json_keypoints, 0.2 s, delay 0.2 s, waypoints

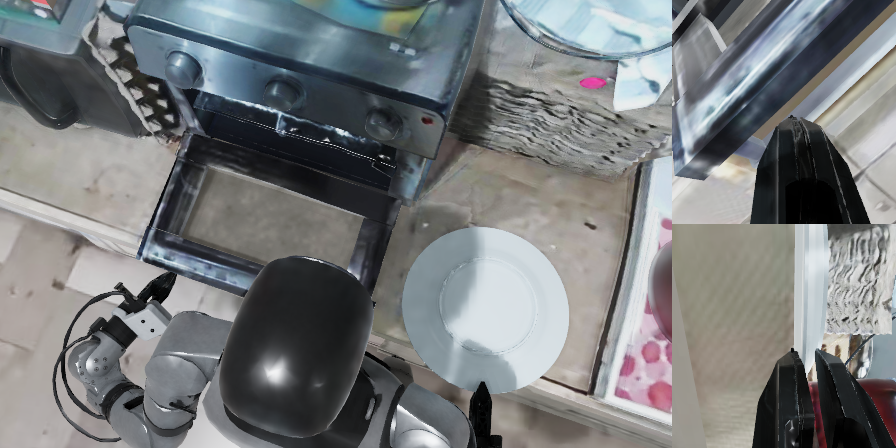R 81 -237 6, 98 18 -4, 4 0 100, 8. L 93 282 -7, 93 -25 -27, -37 -71 -61, 0. Camera -3 -33 950, 27 9 -96, 32 -95 0
{"right": {"points": [-36.7, -258.7, 11.1, 80.7, -236.9, -7.7, 81.8, -236.7, 20.4]}, "left": {"points": [-18.3, 312.0, 25.4, 89.5, 274.7, -12.9, 96.9, 288.8, -0.8]}}

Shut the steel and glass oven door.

{"right": {"points": [-33.8, -259.3, 11.1, 83.8, -237.7, -3.5, 84.5, -237.5, 16.5]}, "left": {"points": [-11.6, 311.2, 24.2, 96.6, 274.5, -13.9, 103.8, 288.6, -1.7]}}
